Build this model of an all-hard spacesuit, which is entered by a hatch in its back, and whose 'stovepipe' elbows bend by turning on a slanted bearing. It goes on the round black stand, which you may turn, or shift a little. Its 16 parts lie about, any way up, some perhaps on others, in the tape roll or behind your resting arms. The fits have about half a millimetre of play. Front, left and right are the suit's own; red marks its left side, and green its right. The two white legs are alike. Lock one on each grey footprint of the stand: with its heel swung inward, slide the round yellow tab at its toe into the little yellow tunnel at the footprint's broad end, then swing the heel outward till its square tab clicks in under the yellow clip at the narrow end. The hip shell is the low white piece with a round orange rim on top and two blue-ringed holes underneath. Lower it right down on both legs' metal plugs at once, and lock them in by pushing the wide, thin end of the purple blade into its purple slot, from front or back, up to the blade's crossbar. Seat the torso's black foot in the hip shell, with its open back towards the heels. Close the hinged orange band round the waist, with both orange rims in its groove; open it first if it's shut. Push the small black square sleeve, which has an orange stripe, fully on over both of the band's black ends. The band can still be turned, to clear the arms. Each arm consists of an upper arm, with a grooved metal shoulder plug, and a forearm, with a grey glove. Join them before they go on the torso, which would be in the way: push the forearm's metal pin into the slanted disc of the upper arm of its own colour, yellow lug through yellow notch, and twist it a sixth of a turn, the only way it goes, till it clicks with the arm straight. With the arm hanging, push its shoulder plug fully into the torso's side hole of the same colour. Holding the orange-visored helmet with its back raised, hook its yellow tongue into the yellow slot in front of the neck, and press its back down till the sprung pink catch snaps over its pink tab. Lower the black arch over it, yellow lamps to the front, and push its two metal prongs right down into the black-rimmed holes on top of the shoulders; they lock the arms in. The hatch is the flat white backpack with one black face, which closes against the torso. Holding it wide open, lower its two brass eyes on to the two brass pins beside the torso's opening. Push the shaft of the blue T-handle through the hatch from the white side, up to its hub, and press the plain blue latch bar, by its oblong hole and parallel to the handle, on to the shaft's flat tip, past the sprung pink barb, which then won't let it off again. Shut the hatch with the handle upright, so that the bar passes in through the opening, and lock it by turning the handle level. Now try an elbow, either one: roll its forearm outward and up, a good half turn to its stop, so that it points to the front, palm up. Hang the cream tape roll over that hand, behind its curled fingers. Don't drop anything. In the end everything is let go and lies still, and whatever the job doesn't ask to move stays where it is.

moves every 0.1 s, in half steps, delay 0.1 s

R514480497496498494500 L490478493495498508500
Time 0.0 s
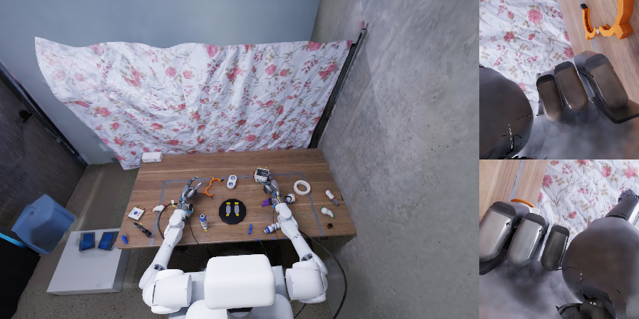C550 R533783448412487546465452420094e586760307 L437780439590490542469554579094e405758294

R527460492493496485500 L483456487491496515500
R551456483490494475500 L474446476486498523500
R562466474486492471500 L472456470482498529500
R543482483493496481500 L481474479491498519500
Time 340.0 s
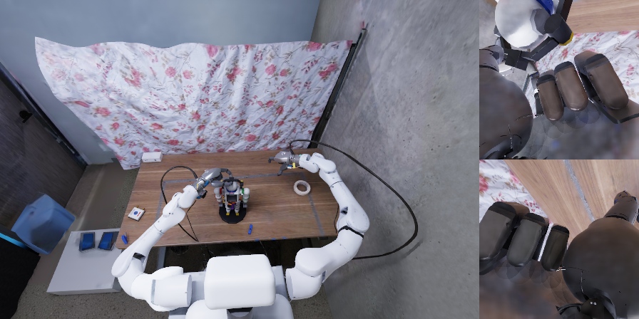C550 R556752448489598514541518411084e613701335 L488733411571570504493501600030e385735302

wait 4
L478482502502498502500
L456466503502496502500
L438476500502492504500
L430498495502490506500
L436510492500490504500
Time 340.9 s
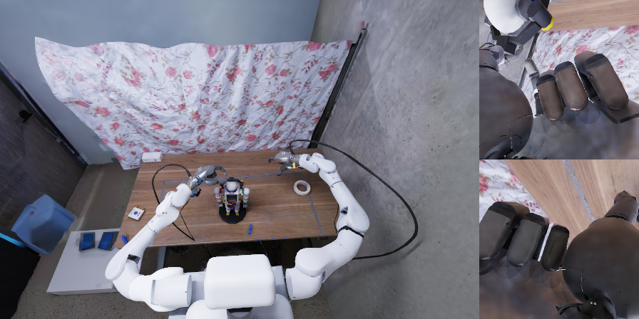C550 R556752448489598514541518411084e613701335 L477729411569572508489500599030e381731298

L439518490500490504500
L437526488500490506500
L435530486500488506500
L435532486500488506500
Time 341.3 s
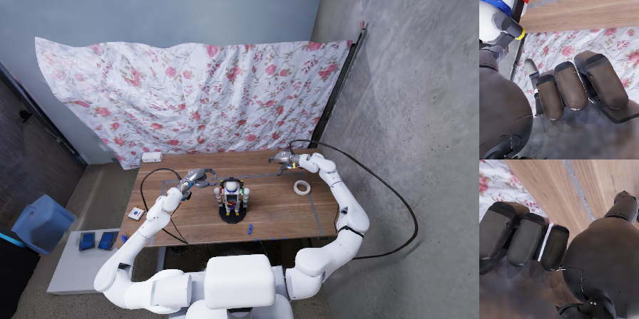C550 R556752448489598514541518411084e613701335 L462733409565575514480499598030e377728286

L435536484500488506500
L435538486498488506500
L433538485498488506500
L433536485498488506500
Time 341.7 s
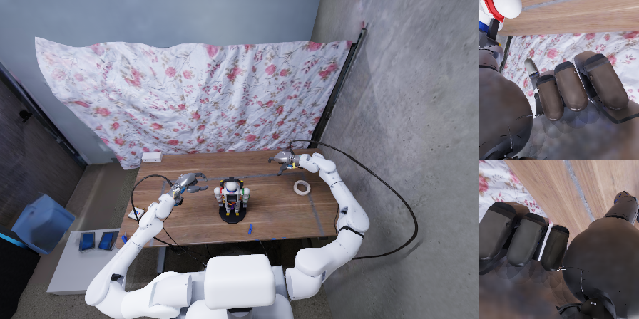C550 R556752448489598514541518411084e613701335 L449739406560578519473498596030e376727276

L435536486498488506500
L435536486498486506505
L433536485498486506505
L433536485498486504500
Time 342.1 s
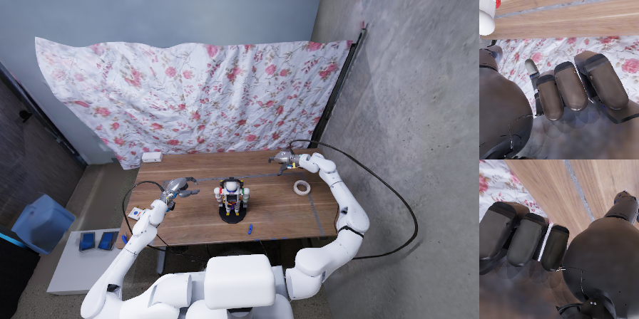C550 R556752448489598514541518411084e613701335 L438745404555580523465496594034e377727268

L433536485496486504512
L433536487496486506512
L435534490498486506506
L435536490496484506512
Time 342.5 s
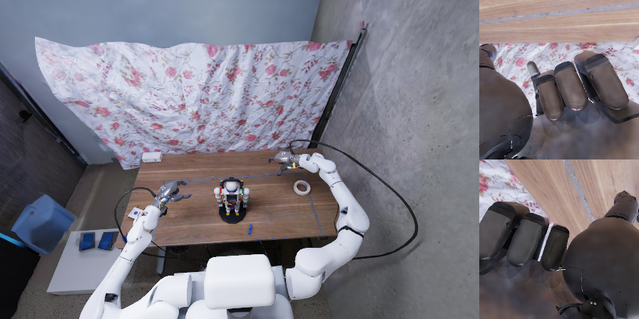C550 R556752448489598514541518411084e613701335 L424751402549583527457496590045e378728261

L435536490495482508511
L434534492495482508505
L436534494496482506512
L432534495493480508512
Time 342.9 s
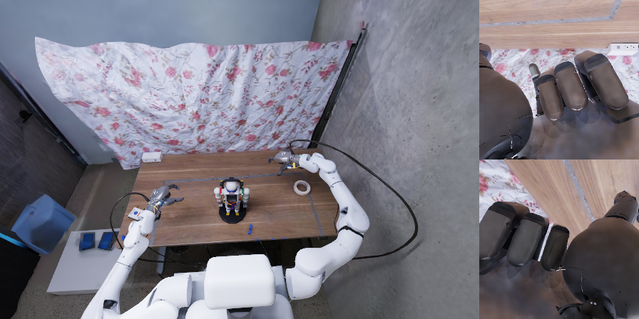C550 R556752448489598514541518411084e613701335 L411758401540586530446496584061e379729257

L432534495493480508506
L436532498493480508513
L434536500491480507512
L438536500491480509505
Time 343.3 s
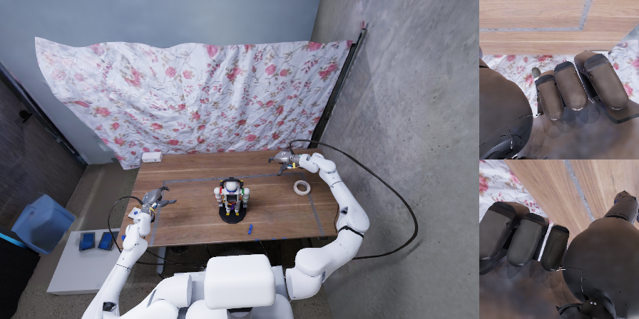C550 R556752448489598514541518411084e613701335 L397764401531590531435496576076e379728256

L440536500489480509512
L442534502489480509512
L440534504489482509506
L440534504489482507505
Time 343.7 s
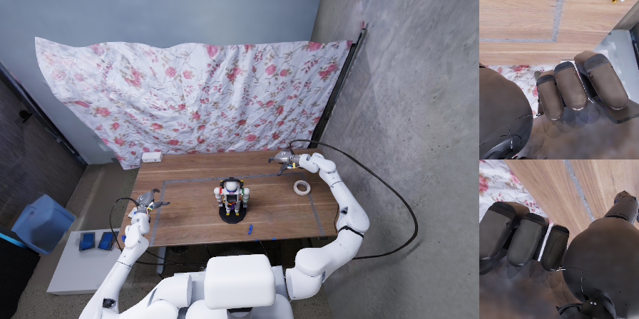C550 R556752448489598514541518411084e613701335 L384771401520594528425496566087e378727260

L438534504487480509500
L440534504485482509500
L442534504485484509500
L438534504485484509500
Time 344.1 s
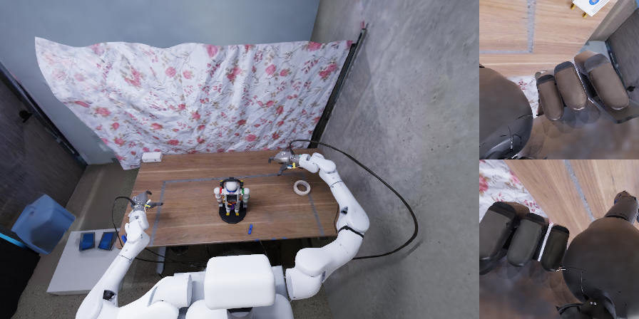C550 R556752448489598514541518411084e613701335 L371778402510597521417497556091e376724266

L440536504483484507500
L438536504483484507500
L436534504481486509500
L438536502481486509500e499502550
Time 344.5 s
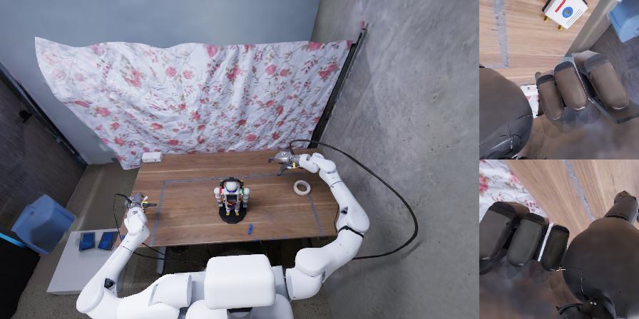C550 R556752448489598514541518411084e613701335 L358785402503600509411498546091e374722275

L438536504481486509500e503510548
L446542502480488505500
L444538502480490507500
L440538502479490509500
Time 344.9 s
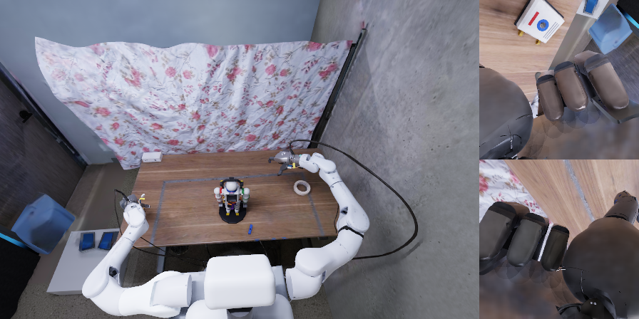C550 R556752448489598514541518411084e613701335 L345792402497600495408499539091e374722285

L448542500481492507500
L460540501484494503500e515524541
L472530500488496501500e514522529
L482530499492498499500
